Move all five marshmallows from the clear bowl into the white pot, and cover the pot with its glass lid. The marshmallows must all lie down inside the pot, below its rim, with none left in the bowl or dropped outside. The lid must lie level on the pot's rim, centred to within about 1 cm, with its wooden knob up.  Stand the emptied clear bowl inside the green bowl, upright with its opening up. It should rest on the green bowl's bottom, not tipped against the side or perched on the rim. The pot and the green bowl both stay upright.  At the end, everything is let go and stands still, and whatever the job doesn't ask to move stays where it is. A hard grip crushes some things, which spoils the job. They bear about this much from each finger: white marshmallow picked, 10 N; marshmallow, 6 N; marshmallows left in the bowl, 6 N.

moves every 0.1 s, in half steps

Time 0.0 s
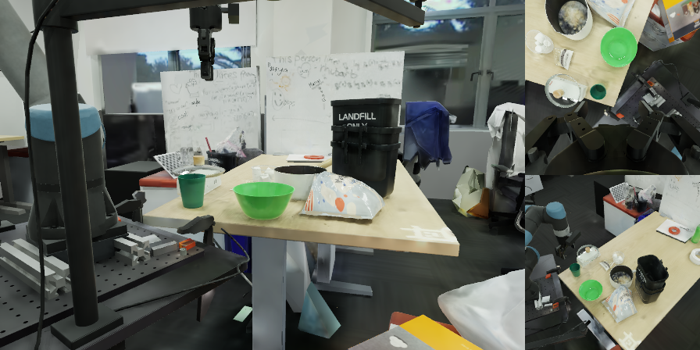C512 R466488470500600501508501400085

R504506512500498500460
R507514523500498500460
R518534554500482496460
R525550577500468493460
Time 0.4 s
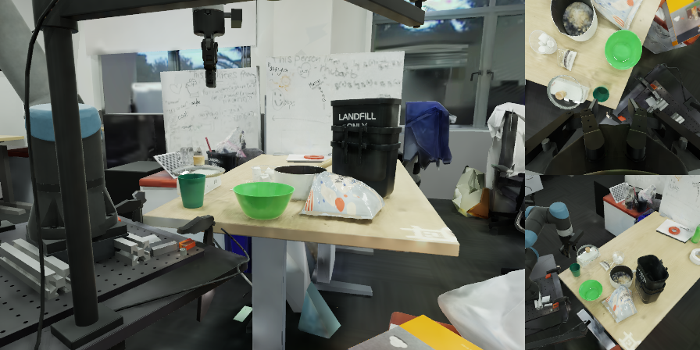C512 R468490474501600502510502401051

R532562593497438486467
R530562592496422481478
R528558583492408479493
R524554579490410478500
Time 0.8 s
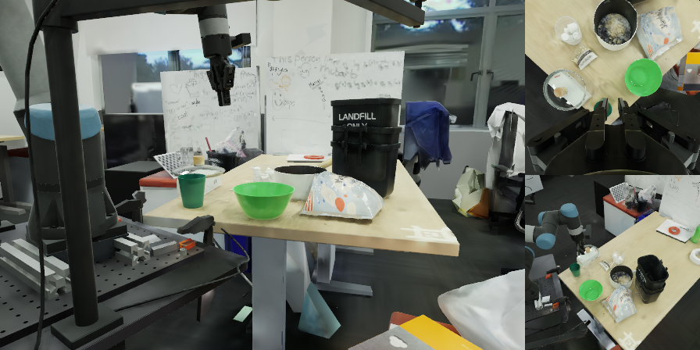C512 R474501493513599503558494419018

R524552574485410479500
R523552573483410478500
R524552574479410477500
R524550574477410476500
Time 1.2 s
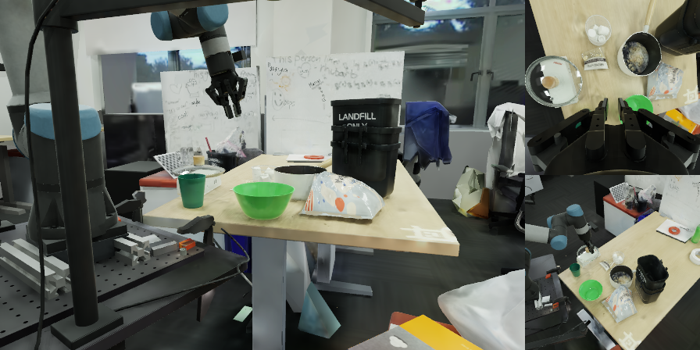C512 R479510506526596504590476465018

R524550574473412476500
R524550574470414477500
R526548575467416477500
R526548575465416476500
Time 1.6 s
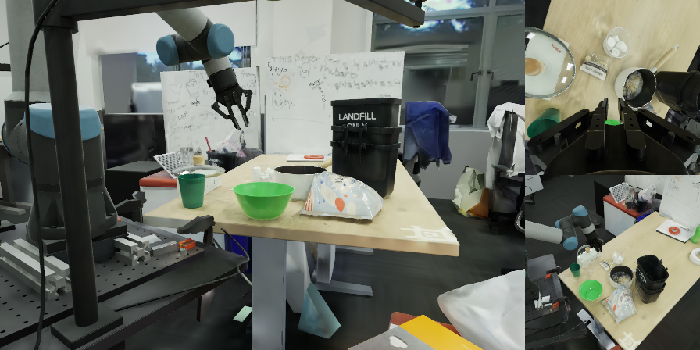C512 R484518520539592504590461521018

R526546575463416477500
R526548575459418475500
R526546575457420475500
R526548575455420474500
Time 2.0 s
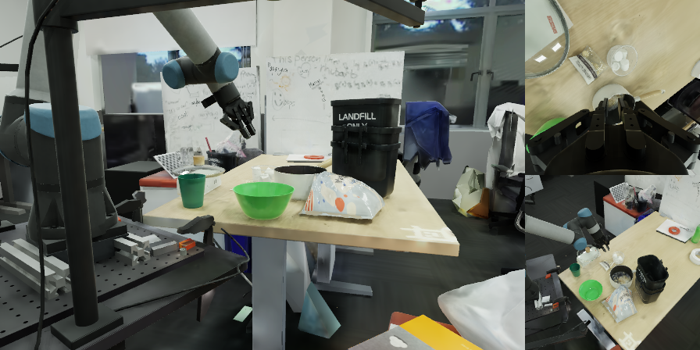C512 R489525532550586505563460566018

R526546575451422477500
R526546575448424474500
R528548583445428475500
R529554589443428474500
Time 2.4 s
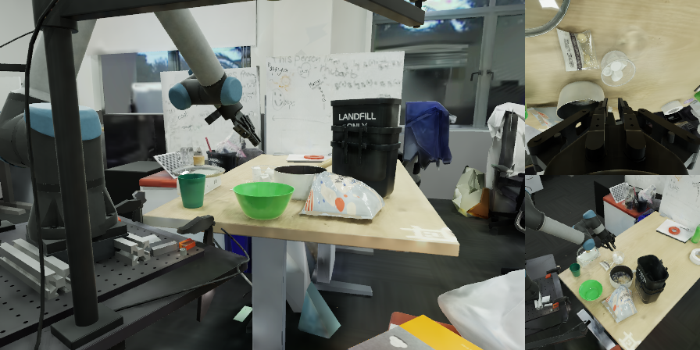C512 R494532546561579505517480596018

R532558596453444480500
R531558595465458485500
R524544571481480493500
R515532547490490496500
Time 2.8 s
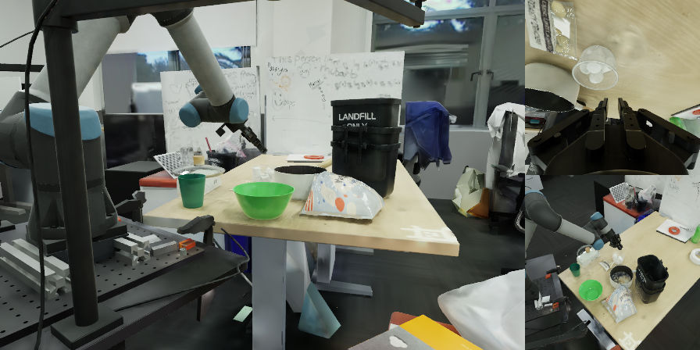C512 R500542563568573506487504599018

R504516519
R500512507
R497506498
R498506499
R498506499
R498506499
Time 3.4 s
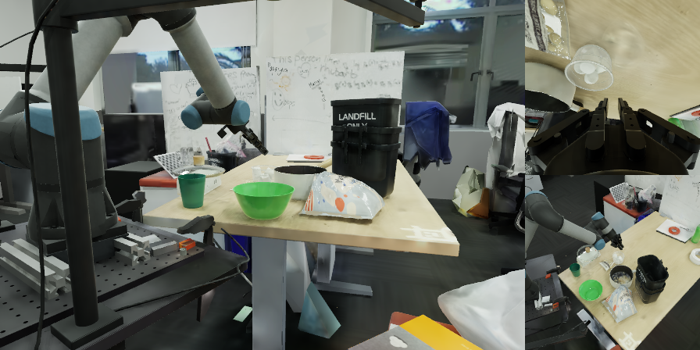C512 R501543566568573506487504599018

R498504499
R498504499
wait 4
R498516496
R495530492
R494554491
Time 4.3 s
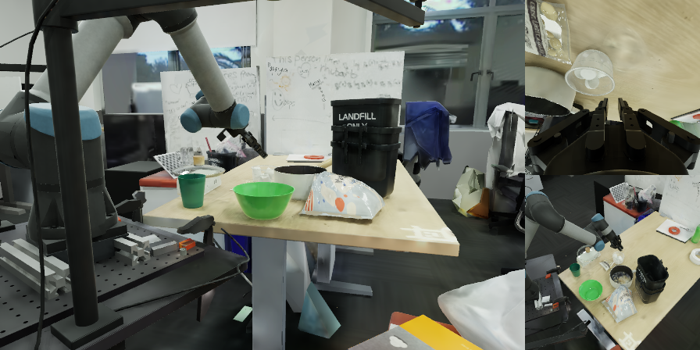C512 R500546565568573506487505599018

R495564492
R498558496
R499540497
R500518500
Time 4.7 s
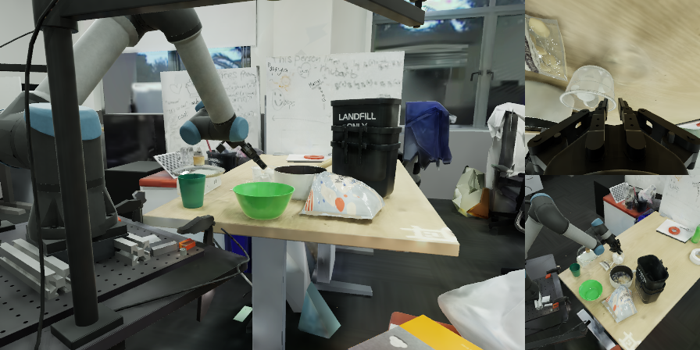C512 R499556564568573505487505599018

R500506500
hold
hold
R502498501500500500482
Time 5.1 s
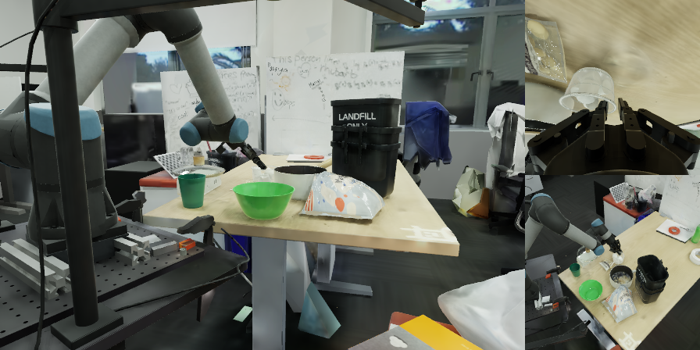C512 R499557564568573505487505599018

R502498501500500500482
R502498501500500500484
R502498501500500500494
R502484501500500500494
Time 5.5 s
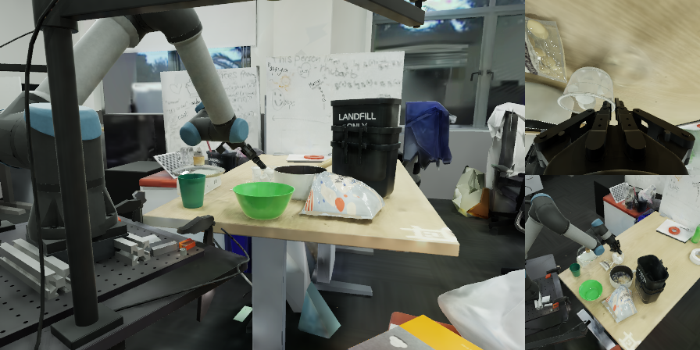C512 R499557564568573505487505599006

R500470500500500500494
R501432494501486498494
R502404489501472498494
R507390474501444498494
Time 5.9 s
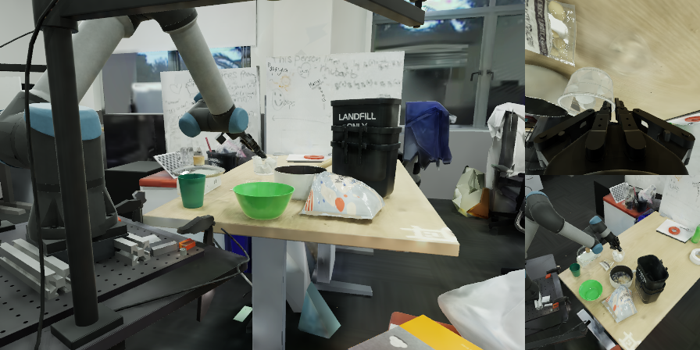C512 R500545563567573513475505597006

R512398462502428501494
R523416441500416500494
R530428429500416500494
R540454414501416498494
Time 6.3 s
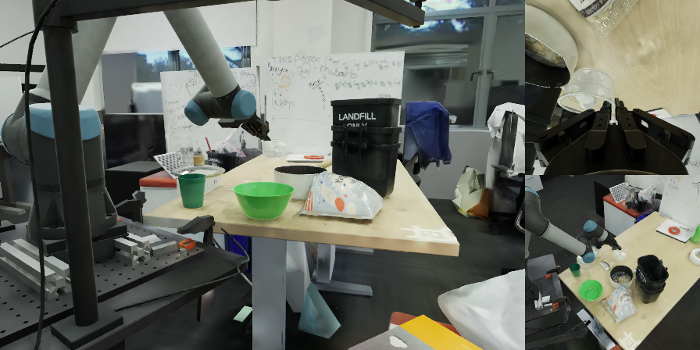C512 R503533554554574540436505577006

R545468405503416499494
R548488396503418499494
R549494391501418498494
R548504393501430498494
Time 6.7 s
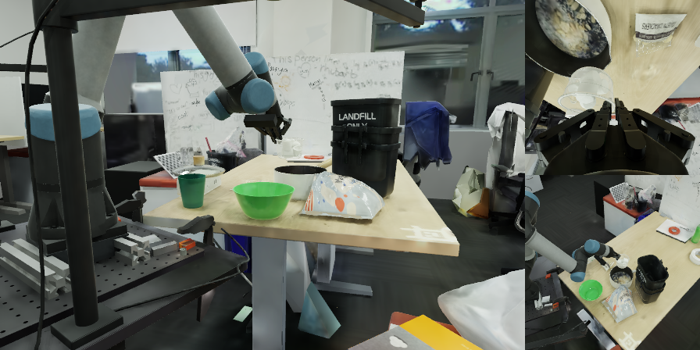C512 R511530536526573563406504534006

R546506399501440498494
R535508425500466500494
R525504449500484500494
R511498479
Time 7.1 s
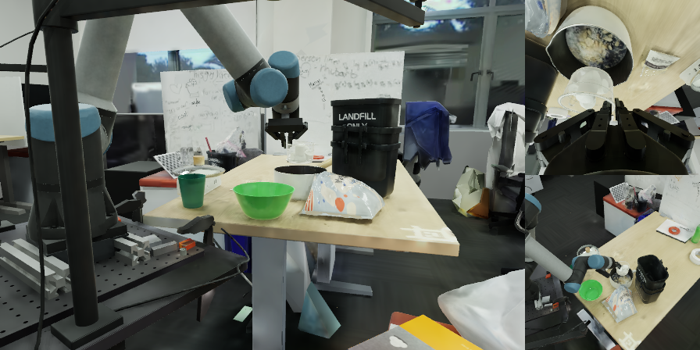C512 R518532521508573567400504508006

R505496492
R500494500
R500496500
R500496500
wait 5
R500504500493498500494
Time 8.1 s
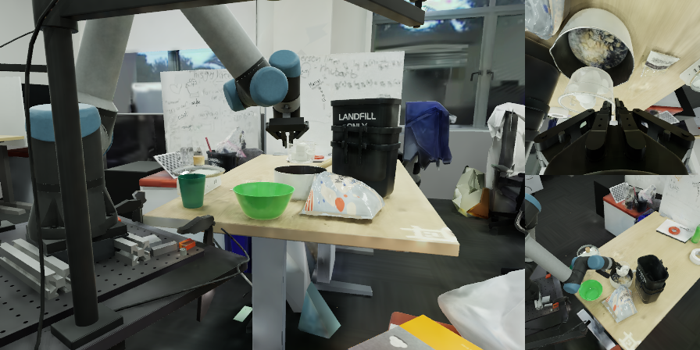C512 R519531520508573567400504507006

R500508500485496502494
R500520500464490508494
R499528497448486512494
R499532497432482514494
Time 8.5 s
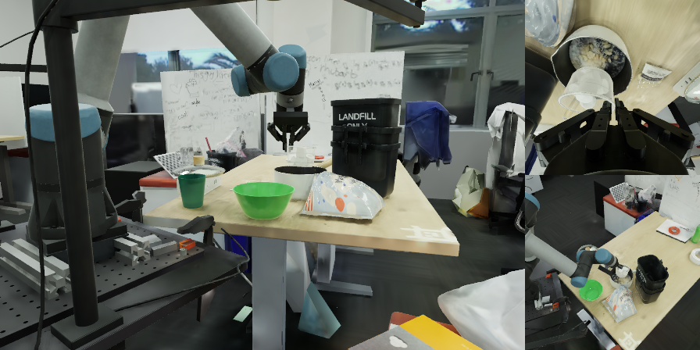C512 R518535520500588548400499501006

R498534496426482513494
R497536501423480511494
R497538501422480508494
R499536502422480504494
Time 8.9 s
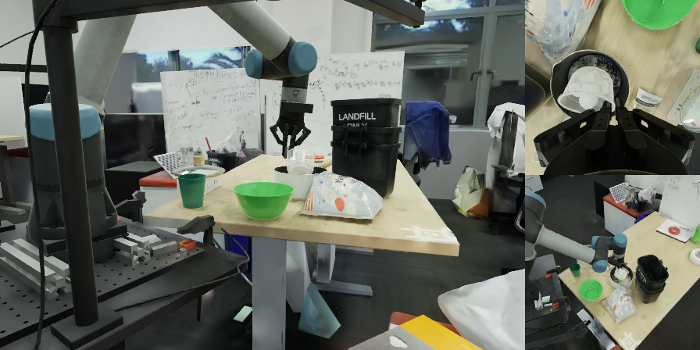C512 R518540519491599507401492492006

R500532500423480502494
R498526499423480499494
R499522497423480499494
R499516497425480496494
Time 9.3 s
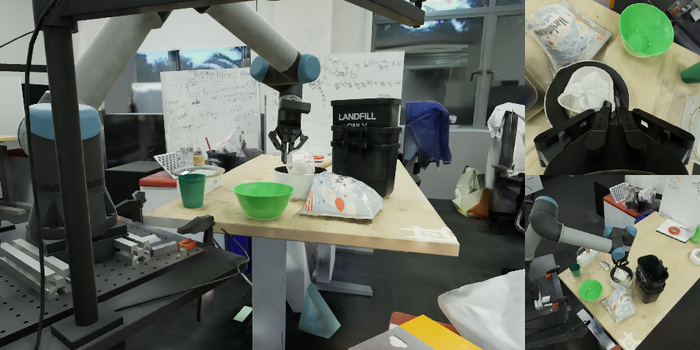C512 R518544519494588453402485485006

R499514497430482494494
R499512497437484491494
R499510497441484492494
R499508497449486492494
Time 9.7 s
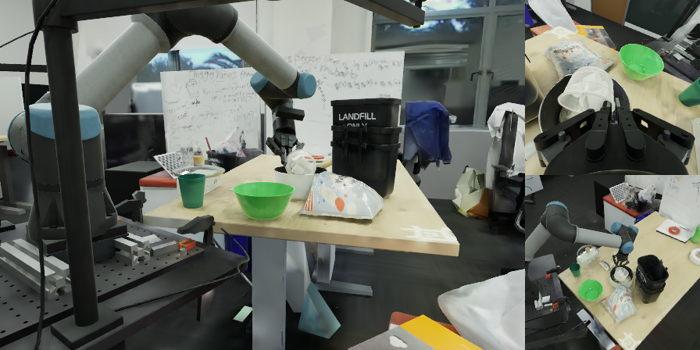C512 R518545518504563422403483481006

R499508497453488492494
R501506498457488490494
R501502498457488490494
R500500500466490491494
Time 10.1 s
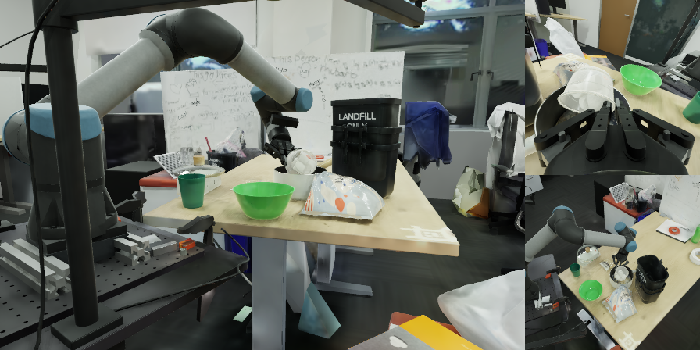C512 R518545517513539409404483479006

R498502499474492493494
R500504500486496496494
R500506500493498500494
R501506503
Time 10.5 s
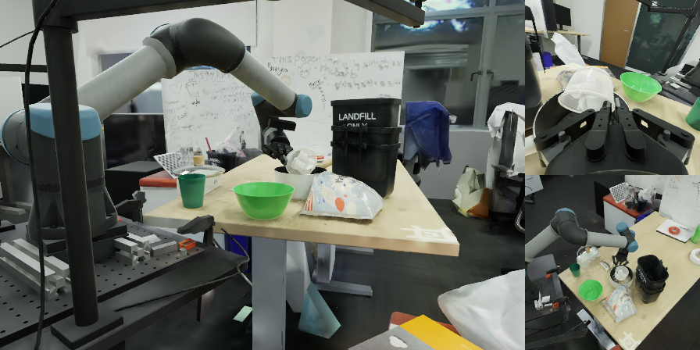C512 R518545517516531406404484478006

R499506502
R499506502
R500506500
R500504500
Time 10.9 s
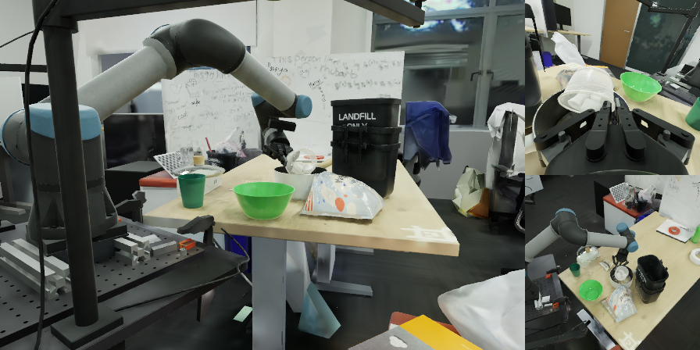C512 R518545517516531406404483478006

hold
hold
hold
hold
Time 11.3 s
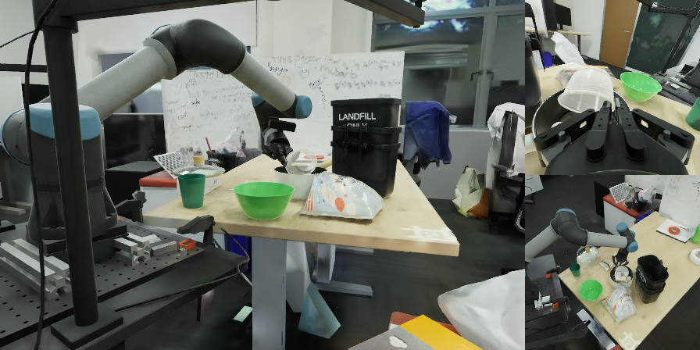C512 R518545517516530406404483478006

hold
hold
R494488499503500499494
R489476495
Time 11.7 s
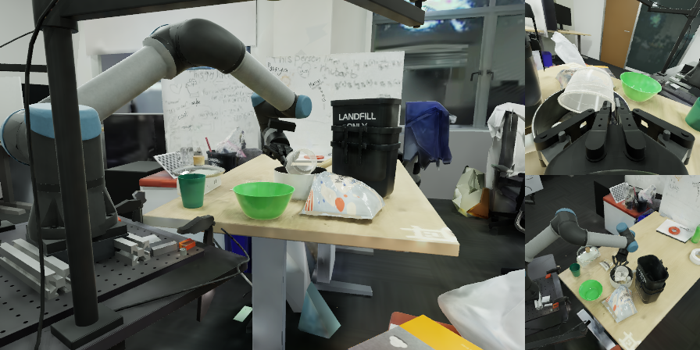C512 R518545517516531406404483478006

R476456485522500499494
R467444477536498499494
R461440464559500499494
R462446460568500500494
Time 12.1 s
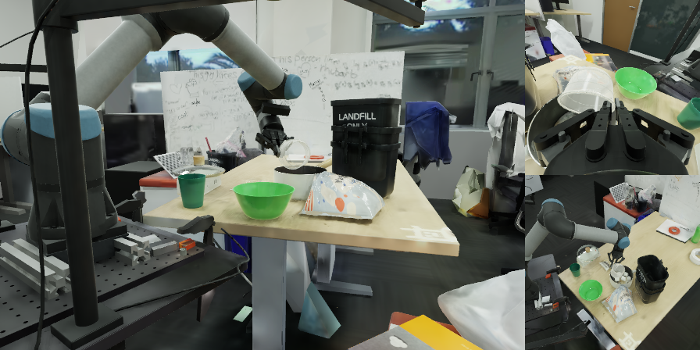C512 R511537512517553417404489474006

R464456452577502501494
R466464448576502503494
R468474442578506504494
R469478440578506504494
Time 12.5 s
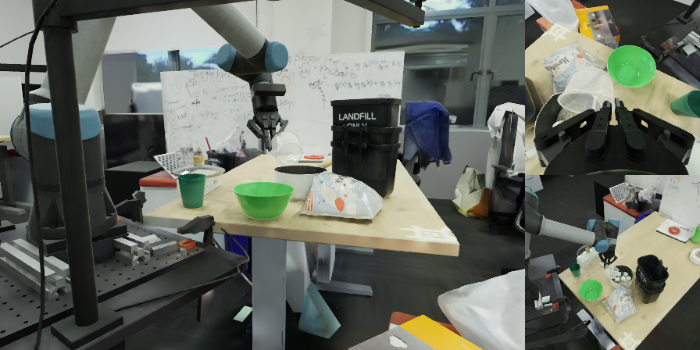C512 R505532503513586451404500474006

R470484439578506506494
R471488437576506507494
R474492436576506510494
R474496436575508509494
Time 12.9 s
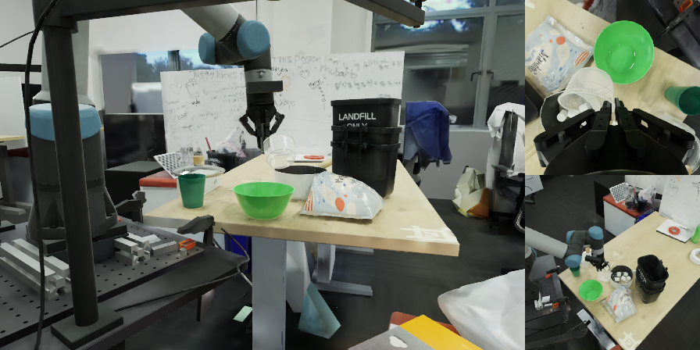C512 R500530493508599491403506478006

R476500436576506510494
R475502435575508512494
R477504434574506513494
R476506433573506515494
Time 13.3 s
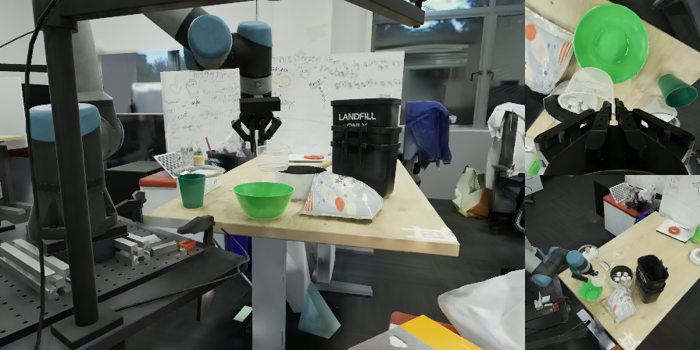C512 R495532480499590543401506487006

R475512430563504513494
R473514426552504511494
R475514442529502506494
R481512458513502501494
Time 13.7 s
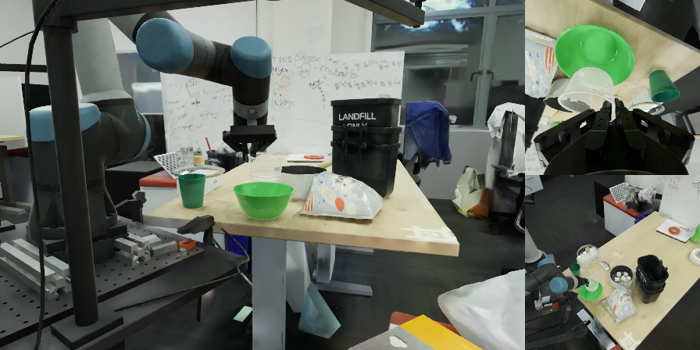C512 R491534469495575566401502490006

R490506482
R495502492
hold
hold
R498510499
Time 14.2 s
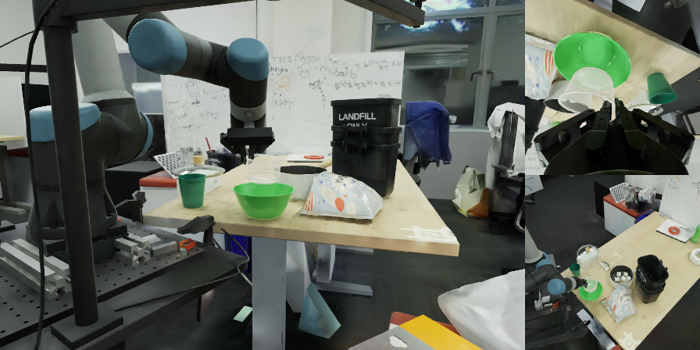C512 R490535466495574567401503490006

R498522499
R499546497499500497494
R502562497496500495494
R502572497
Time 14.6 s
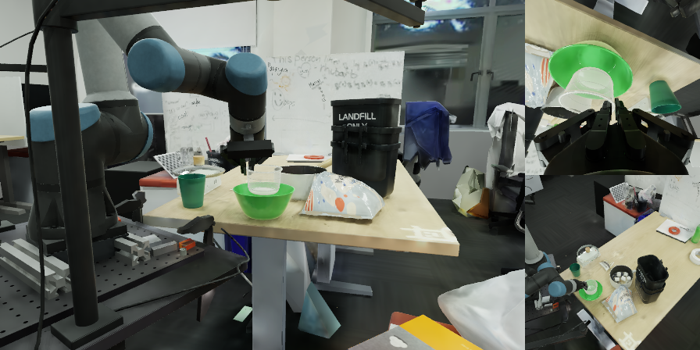C512 R490543466497575566401505490006

R501570498
R497558501
R497546501
R498528499
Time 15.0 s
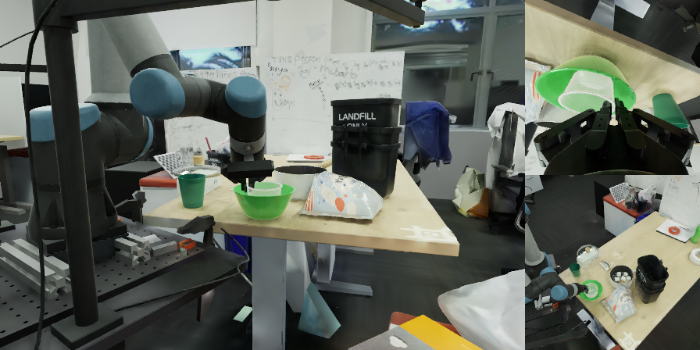C512 R490553466497575566401505490006

R500520500
R500508500
R499504502
hold
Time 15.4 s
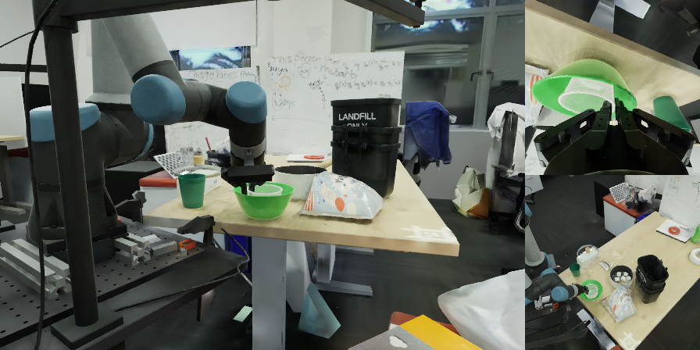C512 R490555466497575566401505490006

hold
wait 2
R500500500500500500514
R500500500500500500508
R500500500500500500508
